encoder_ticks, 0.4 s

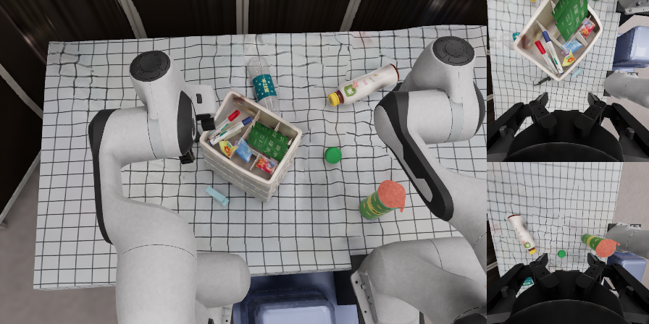R joints 1 -39 0 -154 -1 112 45, 321 -245 297, -5 -1 -100, -100 -3 5, 85. L joints 0 -40 2 -153 -4 110 43, 318 242 305, -5 -9 -99, -100 -8 6, 85. Camera -61 141 1352, 29 -2 -96, -6 -100 0
2060,1599,2046,294,2039,3322,2559,85,2047,1588,2068,302,2001,3298,2542,85

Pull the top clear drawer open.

2060,1599,2046,294,2039,3322,2559,85,2097,1644,2203,287,1836,3200,2473,85
